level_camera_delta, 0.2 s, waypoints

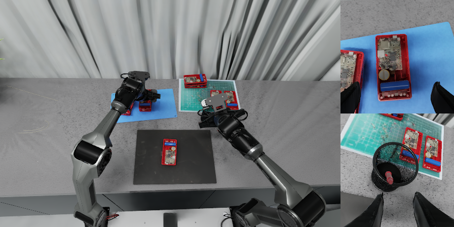R 205 654 435, 8 71 70, 93 -30 20, 31. L -110 708 573, 6 81 58, 100 -1 -9, 80. Camera 821, 2 83 56, 100 -2 0

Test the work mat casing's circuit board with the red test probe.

R500501500500500501499 L496502517500500499501
